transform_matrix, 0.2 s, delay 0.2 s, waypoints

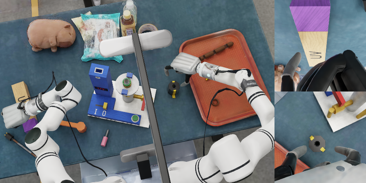R 399 -218 96, -26 36 -90, 77 64 4, 62, tips 0 85 136, -12 139 153, -14 79 83, -30 81 74, -49 81 77. L 405 428 87, 51 7 -85, -14 99 0, 76, tips 9 77 137, 25 143 148, 27 71 84, 38 79 72, 51 86 60. Camera -53 46 1417, 31 -7 -95, -22 -98 0
right matrix: -0.588 0.767 -0.257 0.399 0.679 0.641 0.359 -0.218 0.440 0.036 -0.897 0.096; gripper: 0.062; thumb: 0.000 0.085 0.136; index: -0.012 0.139 0.153; middle: -0.014 0.079 0.083; ring: -0.030 0.081 0.074; little: -0.049 0.081 0.077
left matrix: -0.846 -0.144 0.514 0.405 -0.125 0.990 0.072 0.428 -0.519 -0.003 -0.855 0.087; gripper: 0.076; thumb: 0.009 0.077 0.137; index: 0.025 0.143 0.148; middle: 0.027 0.071 0.084; ring: 0.038 0.079 0.072; little: 0.051 0.086 0.060

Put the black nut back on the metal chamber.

right matrix: -0.547 0.788 -0.281 0.400 0.687 0.615 0.387 -0.227 0.478 0.019 -0.878 0.084; gripper: 0.069; thumb: 0.000 0.086 0.135
left matrix: -0.844 -0.143 0.516 0.406 -0.123 0.990 0.073 0.429 -0.522 -0.002 -0.853 0.088; gripper: 0.082; thumb: 0.009 0.079 0.136
